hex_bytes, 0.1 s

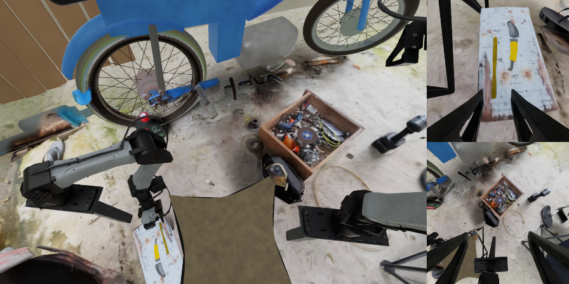R 395 274 328, 7 89 46, 99 -1 -13, 98. L -295 931 114, 26 74 -63, -91 -4 -42, 48. Camera 1032, -4 87 49, 100 4 0

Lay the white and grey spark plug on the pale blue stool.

80080080080080080000074975D73488A79B756809
